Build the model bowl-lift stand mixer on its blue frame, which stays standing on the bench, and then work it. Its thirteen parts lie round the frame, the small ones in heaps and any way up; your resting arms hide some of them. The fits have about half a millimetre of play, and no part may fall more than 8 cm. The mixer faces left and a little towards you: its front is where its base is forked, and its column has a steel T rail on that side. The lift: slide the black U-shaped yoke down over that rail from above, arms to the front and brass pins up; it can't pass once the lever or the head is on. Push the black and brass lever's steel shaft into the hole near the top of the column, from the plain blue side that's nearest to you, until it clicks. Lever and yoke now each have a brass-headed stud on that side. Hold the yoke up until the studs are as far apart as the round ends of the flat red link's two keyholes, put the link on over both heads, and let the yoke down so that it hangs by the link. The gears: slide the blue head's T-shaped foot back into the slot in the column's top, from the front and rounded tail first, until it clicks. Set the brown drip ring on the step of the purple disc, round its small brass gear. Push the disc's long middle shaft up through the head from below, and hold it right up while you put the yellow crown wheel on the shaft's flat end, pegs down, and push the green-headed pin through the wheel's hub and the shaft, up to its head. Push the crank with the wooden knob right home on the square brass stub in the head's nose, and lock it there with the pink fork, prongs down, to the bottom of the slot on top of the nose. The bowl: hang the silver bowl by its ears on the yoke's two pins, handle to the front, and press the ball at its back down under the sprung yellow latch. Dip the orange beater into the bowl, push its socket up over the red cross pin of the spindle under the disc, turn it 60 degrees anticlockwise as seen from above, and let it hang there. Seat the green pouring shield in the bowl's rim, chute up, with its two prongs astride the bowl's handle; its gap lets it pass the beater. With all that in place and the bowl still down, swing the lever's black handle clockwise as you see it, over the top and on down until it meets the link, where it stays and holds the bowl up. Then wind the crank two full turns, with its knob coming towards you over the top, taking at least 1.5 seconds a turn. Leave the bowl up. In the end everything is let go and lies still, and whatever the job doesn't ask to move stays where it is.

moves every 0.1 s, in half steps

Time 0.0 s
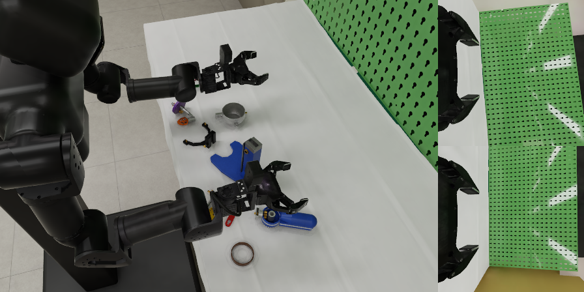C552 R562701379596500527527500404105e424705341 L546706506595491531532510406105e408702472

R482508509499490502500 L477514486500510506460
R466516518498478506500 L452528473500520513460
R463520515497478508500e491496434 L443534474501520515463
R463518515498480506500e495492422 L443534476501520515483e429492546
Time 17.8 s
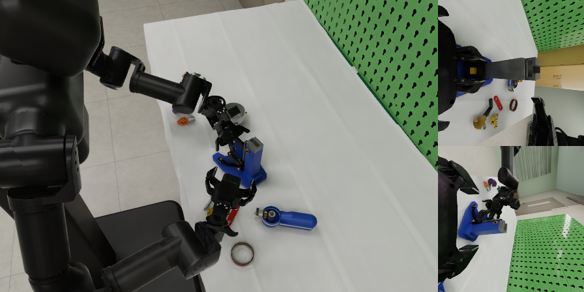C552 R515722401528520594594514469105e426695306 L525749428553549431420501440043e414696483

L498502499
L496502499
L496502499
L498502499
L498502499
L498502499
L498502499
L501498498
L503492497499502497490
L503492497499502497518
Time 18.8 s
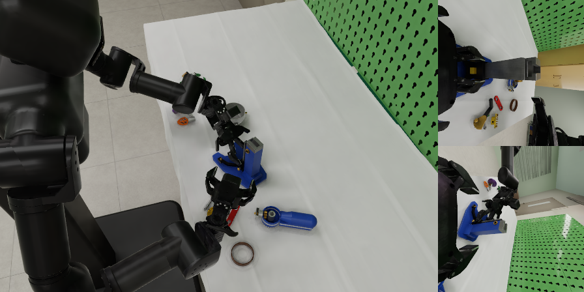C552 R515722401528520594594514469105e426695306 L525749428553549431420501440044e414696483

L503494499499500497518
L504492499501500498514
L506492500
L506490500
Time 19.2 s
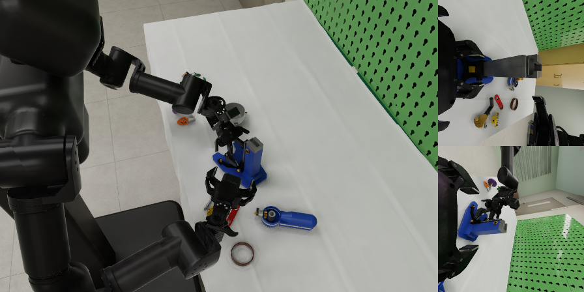C552 R515722401528520594594514469105e426695306 L525749427552549430420501440059e414696483

L508490503
L506492502
L495486515
L482478528
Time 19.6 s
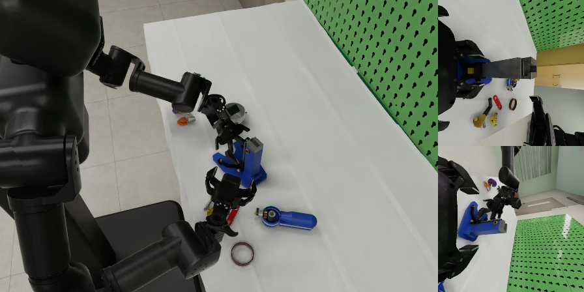C552 R515722401528520594594514469105e426695306 L525747429553548430420502440059e413696484

L483488524
L483494518
L482490517
L483490519
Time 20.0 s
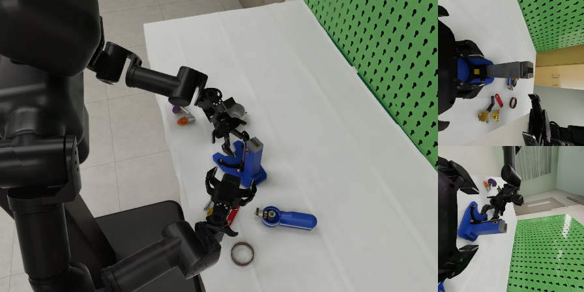C552 R515722401528520594594514469105e426695306 L522744433553548431420502440059e410695488

L484494516
L485496512
L488496511
L488496511
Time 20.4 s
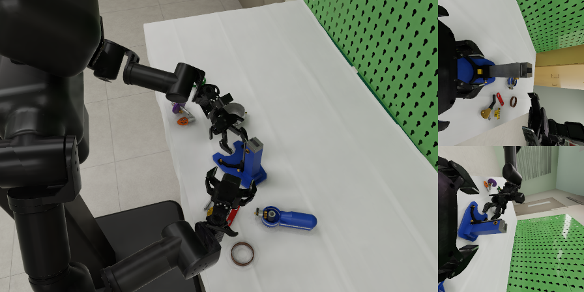C552 R515722401528520594594514469105e426695306 L520742436553548431420502440059e407695490

L488496511
L489496509
L492500506
L495502502
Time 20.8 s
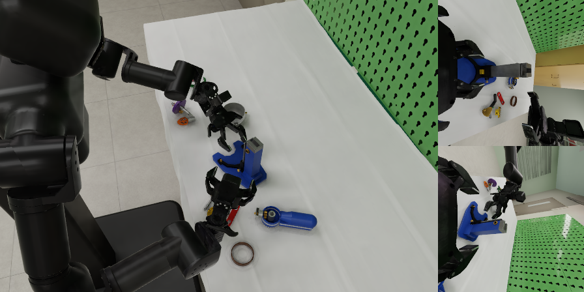C552 R515722401528520594594514469105e426695306 L519741437553549431420502440059e406694492

L496502499
hold
hold
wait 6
R496506501491494495460 L473496512496494501500
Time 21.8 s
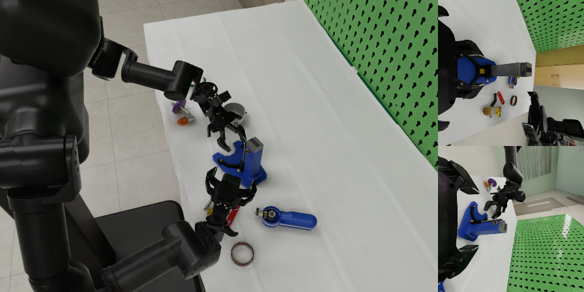C552 R515722401527521594594513470101e426695305 L518741437554548431420502440059e404694492

R489510501482488490460 L446490522494488500500
R489506502482488490460 L437496525495486502500
R489506502480488489460 L433498522495488502500
R487510502479488487460 L430496525493486502500
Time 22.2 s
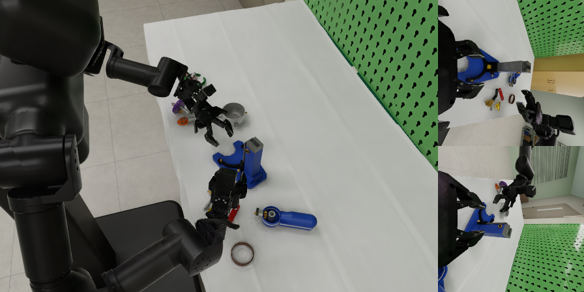C552 R512725401522533592597502476043e429692302 L506738442560545434427498432059e390693496

R489506502483488488472 L435496524493488502500
R487508502482488490488 L433496523496488501500
R487508502479488487500 L430494525496486501500
R489506502481488487500 L432496521495488502500
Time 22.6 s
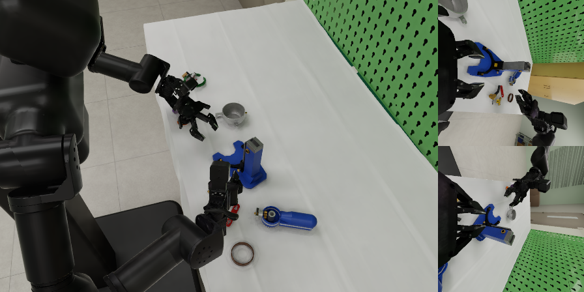C552 R510727401517543588598491485024e432690299 L493736447566542438433495426059e375688500

R489508502482488490500 L432498521495488502500
R487508502480488489500 L430494525493486502500
R489506502480488489500 L433498522493486502500
R489506502481488487500 L433498523495486502500
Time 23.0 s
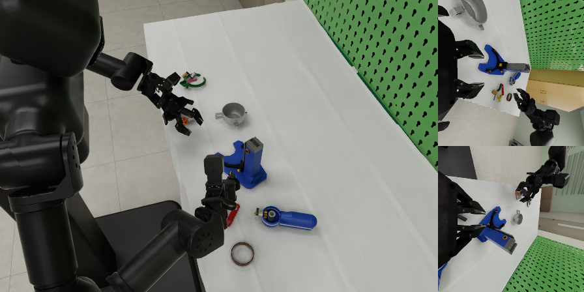C552 R507729400514554583598482495023e436687297 L481734452572539443441492420059e362681501

R489508502481488487500 L428496524494486504500
R487508502482488490500 L432496521494488504500
R487508502479486487500 L458502511497494503500
R485512501474484483500 L484506503
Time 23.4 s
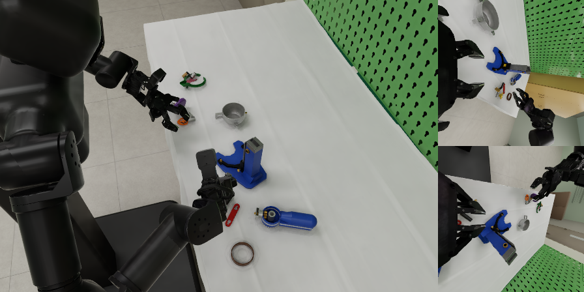C552 R505731400513564576596474505023e439685295 L471733455575539446446488417059e353674502

R482512502472482482500
R480510504472482484500
R482510504472482484500
R482510504472482482500
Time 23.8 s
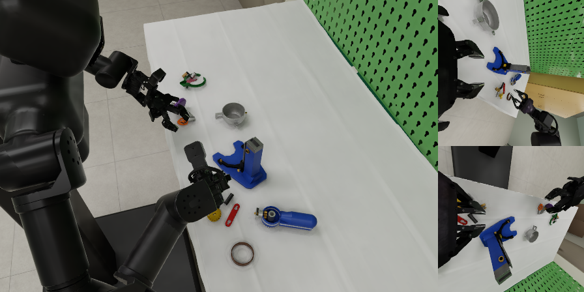C552 R501735400513578561590465526023e445683296 L471733455575539446446488417059e353674502

R482510502472482482500
R482512504472482482500
R484512503472482482500
R482510504474482485500
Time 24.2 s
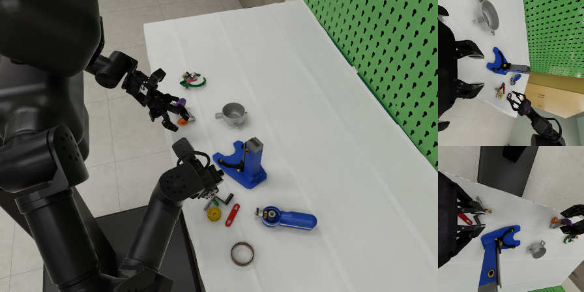C552 R497738399517588545581462545023e451682299 L471733455575539446446488417059e353674502

R482510504474482483500
R481512506472482482500
R481512506472482484500
R483512507472482482500
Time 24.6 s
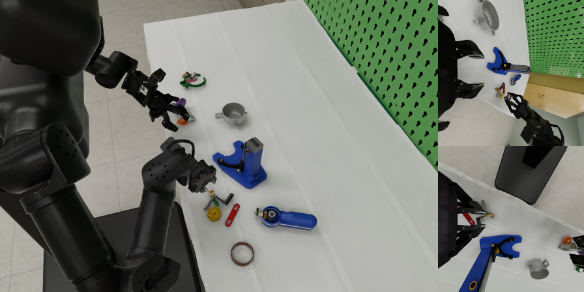C552 R494741399524593528569463562023e456683304 L471733455575539446446488416059e353674502

R486512504476484483500
R486510504479488488500
R491508501482490490500
R492508504484490490500
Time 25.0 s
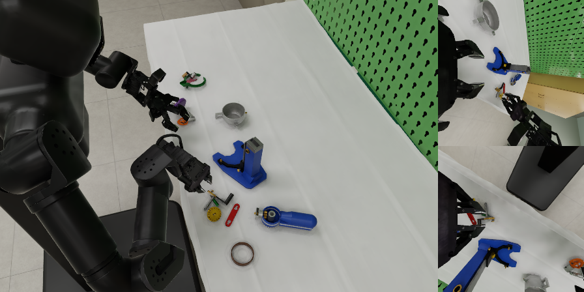C552 R491743399530594516561468573023e459684309 L471733455575539446446488416059e353674502

R491510501482488490500
R490508503483488488500
R493506502488492492500
R497502503494496498500
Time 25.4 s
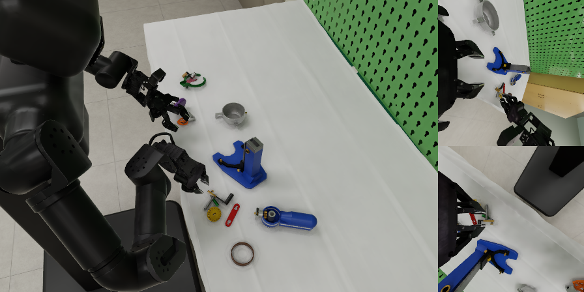C552 R489745399535593509554472579023e460685312 L471733455575539446446488416059e353674502

hold
hold
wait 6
R511526506502502501500
R520550509502504501500
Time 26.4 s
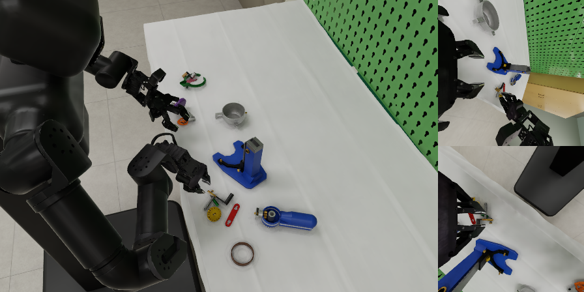C552 R491748400535593509554472579023e460685313 L471733455575539446446488416059e353674502

R520552505
R516544503
R514534503
R510526501
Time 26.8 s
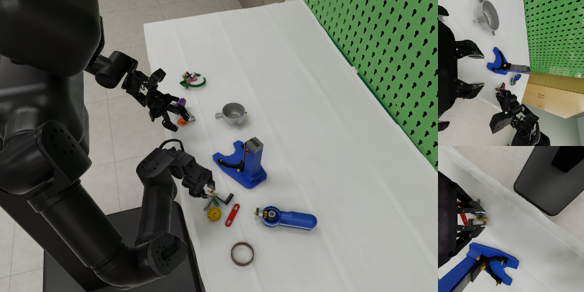C552 R494756401535593509555472579023e459687316 L471733455575539446446488416059e353674502

R504512501500502500477
R500504500500502500477
R500500500502500501488
hold
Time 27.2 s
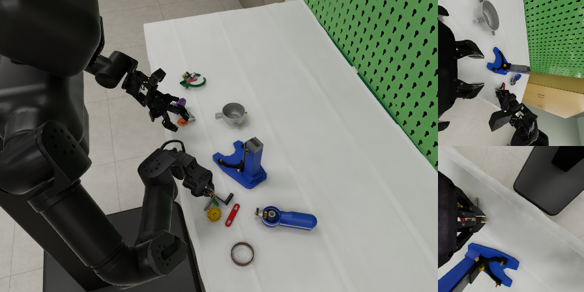C552 R495757401535593509555472579005e459688316 L471733455575539446446488416059e353674502

hold
hold
R499488497
R499476497
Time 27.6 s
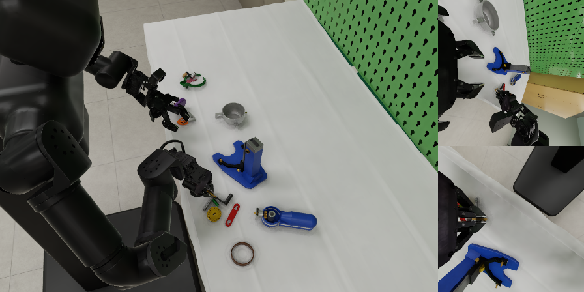C552 R494756401534594509555473579005e459687316 L471733455575539446446488416059e353674502

R503454503
R507438504
R509456505
R509482503
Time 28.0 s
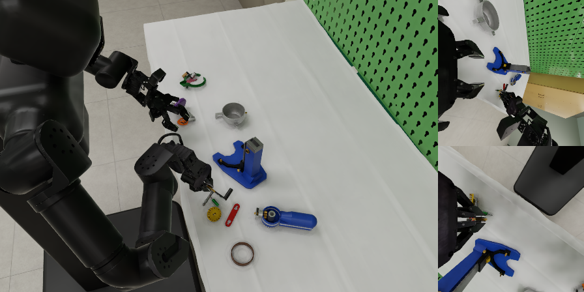C552 R494749401534594509555472579005e461686314 L471733455575539446446488416059e353674502

R506494500
R506494502
R506494502
R505494504
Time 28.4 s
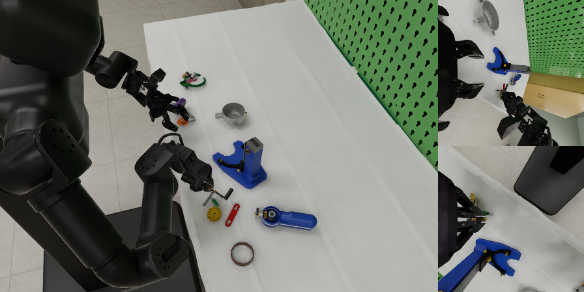C552 R494748401535593509555472579005e461685314 L471733455575539446446488416059e353674502

R503496503
R502498501
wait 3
R499484523505486498496
R497468546510470497496
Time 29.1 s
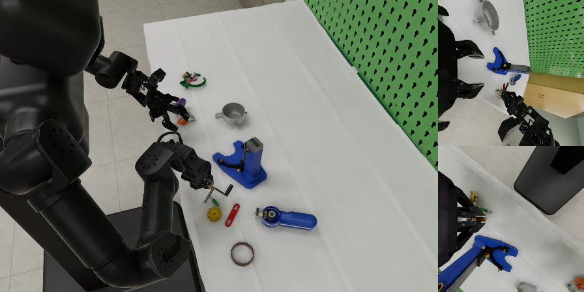C552 R494746404534593514549470582005e462684314 L471733455575539446446488416059e353674502

R499460552512464496496
R501458551512466496496
R501458551512466496496
R503458552513464494496
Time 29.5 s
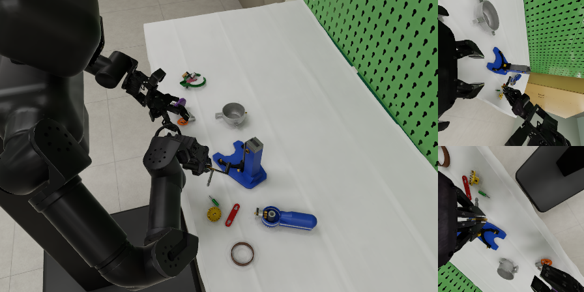C552 R493738416531590531525461589005e466680313 L471733455575539446446488416059e353674502

R502458549513464494496
R502460549512466496496
R504460550512466496496
R503458552512466496496
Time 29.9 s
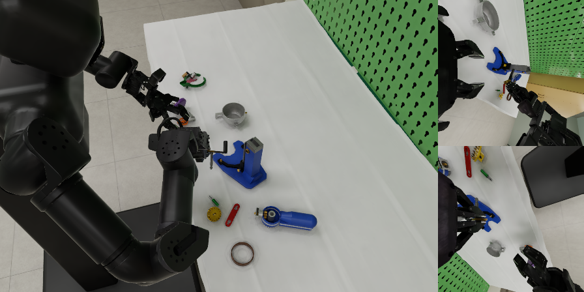C552 R492730426522586547500452588005e472675315 L471733455575539446446488416059e353674502

R503458552510466495496
R505458553513466494496
R505458554513466494496
R503460552512466496496
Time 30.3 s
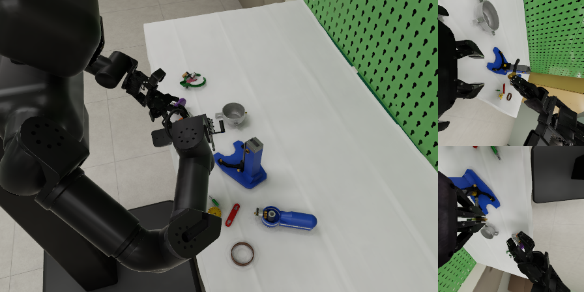C552 R491722437511580559476445580005e478670320 L471733455575539446446488416059e353674501

R503462547510468495496 L506476521497496490466
R505468542508472496496 L512454540496494482466
R503472535507478498496 L509458541497494484476
R505474535508480496496 L507460541496492486493
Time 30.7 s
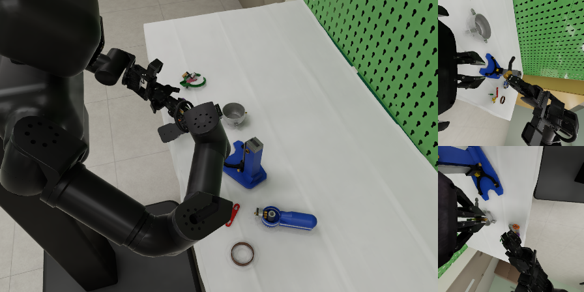C552 R490715445500576565460441570005e483665327 L474724462581528449449492415027e351673501

R502472539510476497496 L508452545495492484500
R501474534508478496496 L507458542497494484500
R503476533508478496496 L508458543497492484500
R500474538508474496496 L510452546496492482500
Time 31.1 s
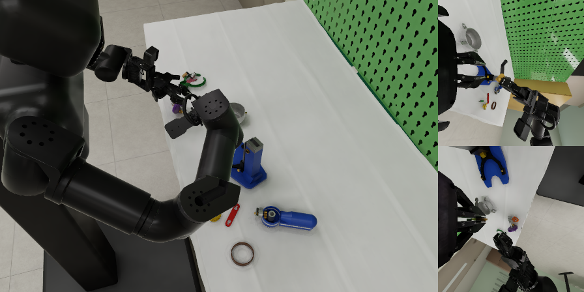C552 R489710453489572569447437557005e486661335 L476714470586516452452496412026e349673499

R503476535506478496496 L509456541495494484500
R501474534508478496496 L508458543495492484500
R499476534507476498496 L510452544496492482500
R502478532505480498496 L512456540497494484500
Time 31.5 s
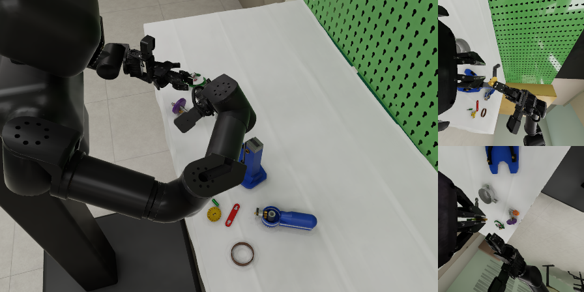C552 R489704460478568570437435544005e489656344 L478705479590503456456498410026e348674497

R504488520503488497496 L509474524499496491500
R501492515503490499496 L506478519498496493500
R501492515503490499496 L506476521499496491500
R500490517503490499496 L506476521499498491500
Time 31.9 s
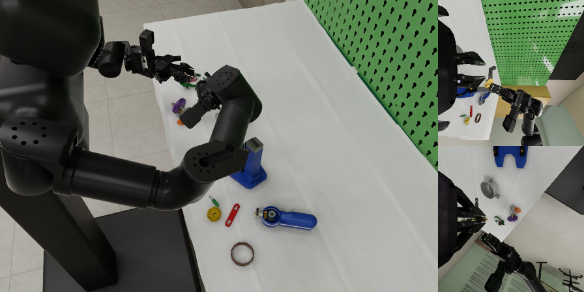C552 R489702463473567570433435536005e490653350 L479700483591497459459500409026e348675496

R500492513503492499496 L505482516498498493500
R501496511503494499496 L504484514
R501496509503494499496 L502486511499498496500
R499496508501494498496 L503488510
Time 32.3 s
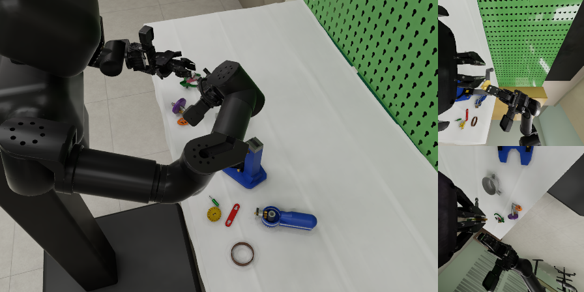C552 R489700465470565570431435532005e490651353 L480697486592494460460501408026e349676496

R499496508500494500496 L503490510499500496500
R499498508500494500496 L503488510498498495500
R502500505e504482508 L502490507
Re504486501 L501496503
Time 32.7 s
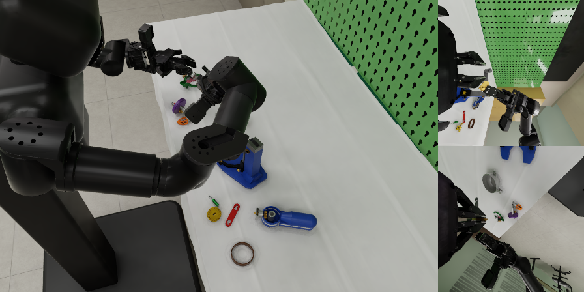C552 R488699467468565569430435529005e490648355 L480695487592491461461500408026e349677496

hold
hold
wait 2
L519496494
L534494486503502499500
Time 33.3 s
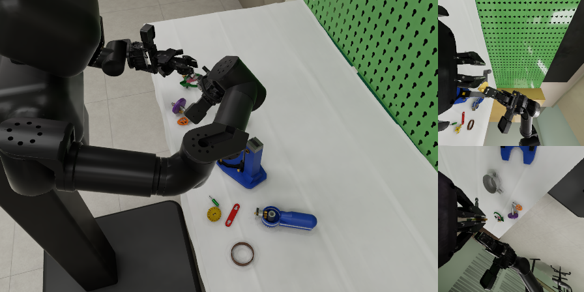C552 R489699467468565569430435529005e491647356 L482695487592491461461501408026e350678496

L536492483
L522494491
L520498492
L520500492
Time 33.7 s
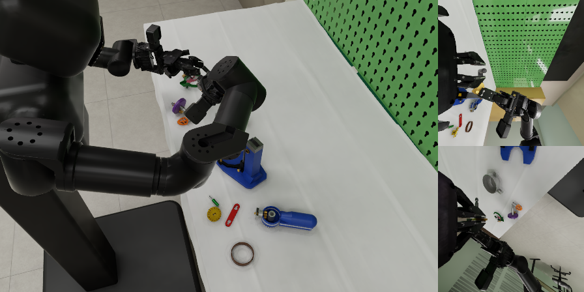C552 R489700467468565569430435529005e491647356 L487694484591491461460502408026e354680497

L518498491
L515500494
L510500495
L512500496
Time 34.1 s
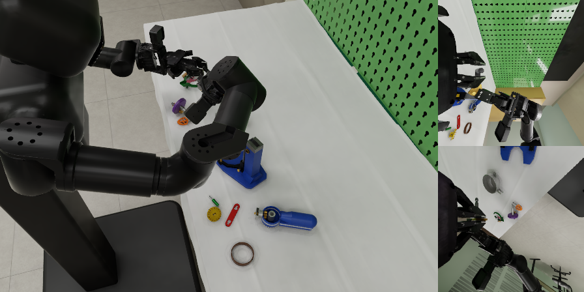C552 R489700467468565569430435529005e491647356 L490694483591491460460502408026e356681497

L513500494
L515500494
L508500496500500500474
L503500499500500500474
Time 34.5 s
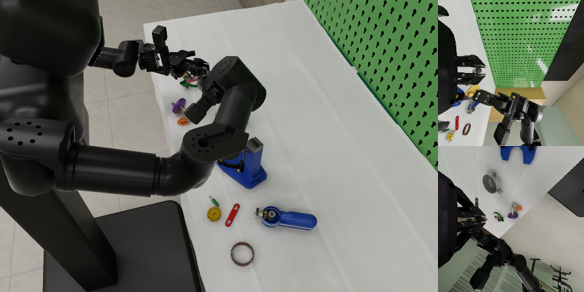C552 R489700467468565569430435529005e491647355 L492693482591491460460502408014e358682498

L500502500500500500485
L500502500500500500487
L500502500500500500487
L500502500500500500487
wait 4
R500498500502500501514
R500498500502500501512
R500500500500500500509
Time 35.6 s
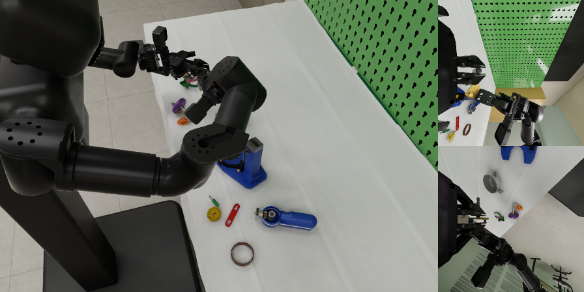C552 R489699467468565569430435529015e491647355 L492694483591491461461502408014e358682498

hold
hold
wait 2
R505492487
R510480476
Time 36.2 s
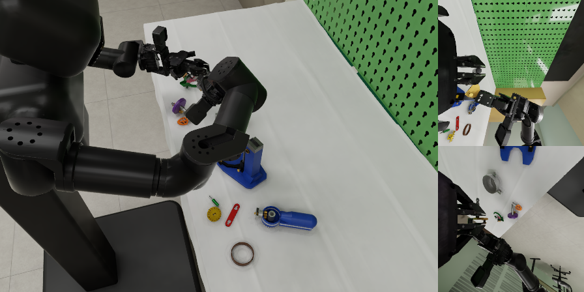C552 R489699465468565569430435529016e491647354 L492694483591491461461502408014e358682498

R518464466
R523454459
R527448452
R528446450
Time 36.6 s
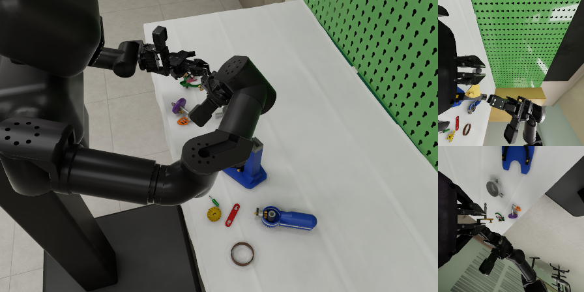C552 R493690456467565569430434529016e492643347 L492694482591491461461502408014e358682498

R519466470
R507486492
R497496501
hold
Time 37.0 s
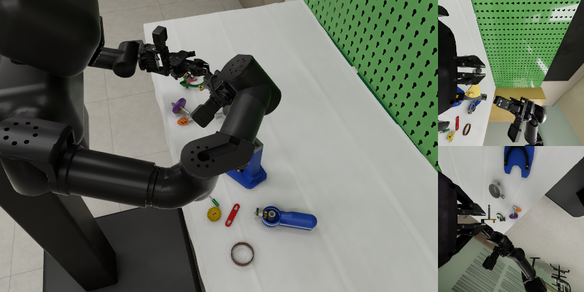C552 R495688454468565569430435529016e493642343 L492694482591491461461502408014e357682497

hold
R517500476506504496500 L482492496510496497490
R535504453509510492500 L464486494517492493490
R544508441508514494500 L458488494520492492490
R538508443510514495500 L462492489519490494490
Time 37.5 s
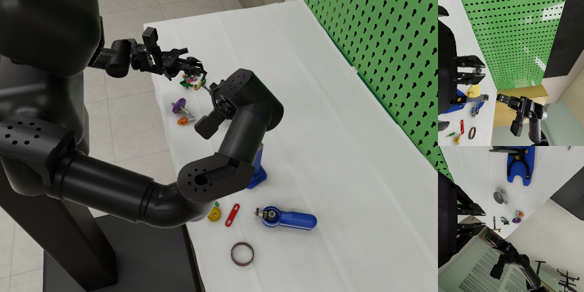C552 R502688445476563574429436531016e492644332 L486691481593490464465515407014e352680495

R539508442510514495500 L465492484520490492490
R538508443510514495500 L466492482520492492490
R540506444510514495500 L480496472517490493490
R539508442510514495500 L492496457520490492490
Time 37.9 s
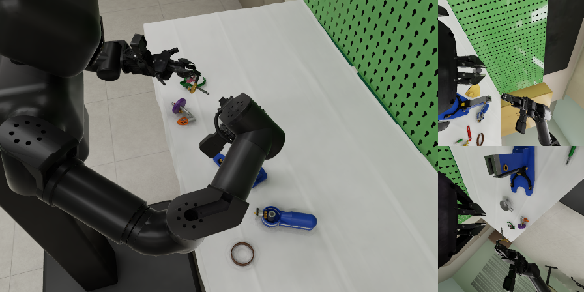C552 R509689435485558580430437533016e488646320 L481689477594490468472530409014e347678492

R538510443509514492500 L495496452518492491490
R538510443509512492500 L501498448518492491490
R539508442510512495500 L508500439518490491490
R541508442510514495500 L511496438518492491490
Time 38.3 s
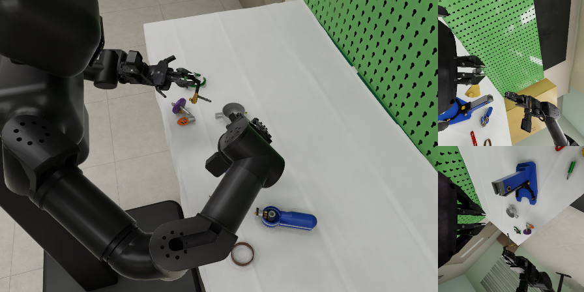C552 R519691422497552585430438535016e482648306 L482689464596488473481547414014e345682485

R541510442508514494500 L511494438518492491490
R539510442508514494500 L511494436518490489490
R538508443511514493500e466512459 L511494436516492491490
R539510442511514493500e467512461 L511496436516492491490
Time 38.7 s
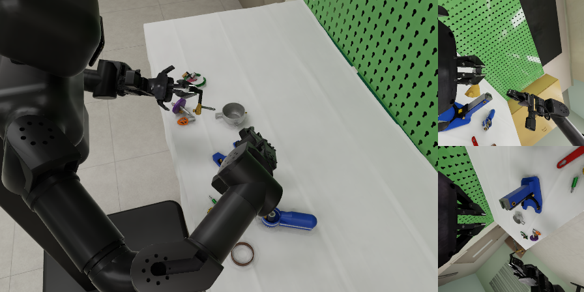C552 R527692410508545589430439537016e476649298 L484689451596486477490560421014e347687478

R540512440510514495500 L511494436518492489490
R539510442508514494500 L511494438516492491490
R522508465503508497500 L511494436518492489490
R506506489 L513496431520490490490
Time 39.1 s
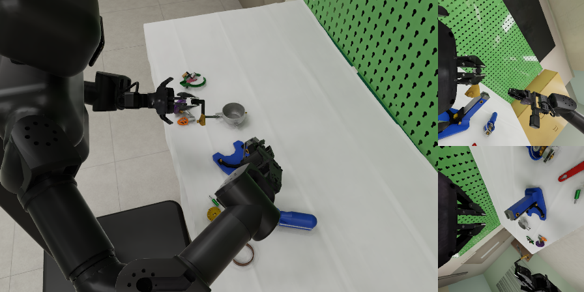C552 R533693402516541590431440540016e471650292 L486689438597483481499573431014e349692470

L513496439516492491490
L514504439516492491490
L520512437520490490490
L516512446513494492490
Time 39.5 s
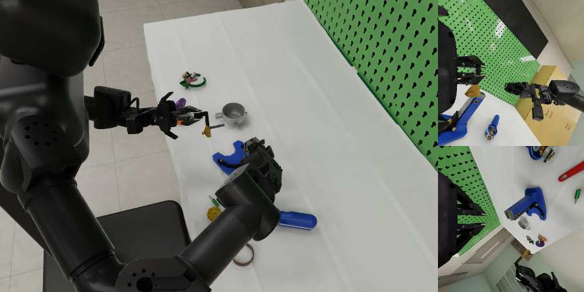C552 R533693402516541590431440540016e471650292 L489690426596478484509581442014e353696462

L522522455513494494490e539522490
L530536455520492492490e551526494
L526530454515496493490
L531536466513494494490
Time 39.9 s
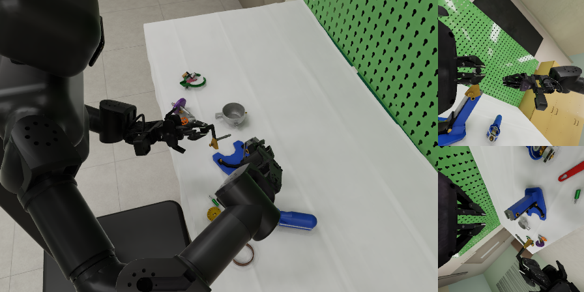C552 R533693402516541590431440540016e471650293 L494696418596475486515587453014e361700459

L536546470515494494490
L535550472513494494490e560522504
L523530482508496494490e548514521
L517524481510500497490
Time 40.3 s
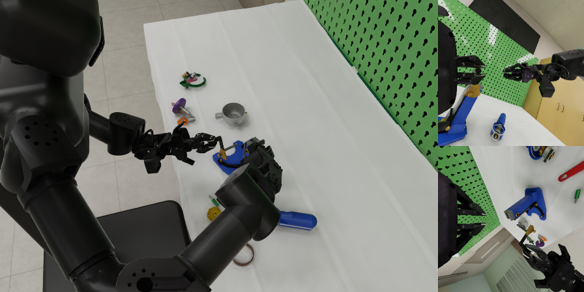C552 R533693402516541590431440540016e471650293 L499704413596473488520589460014e370704458

L518524485508498496490
L518524485508498496490
L517520489508498496490e536508512
L513516492505498498490e534506518
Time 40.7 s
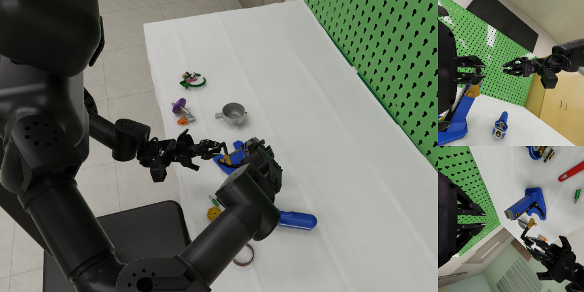C552 R533693402516541590431440540016e471650293 L502708411595472488522591464014e375705457

L510512491
L507510492505498498490
L508512494
L509510492e525502513
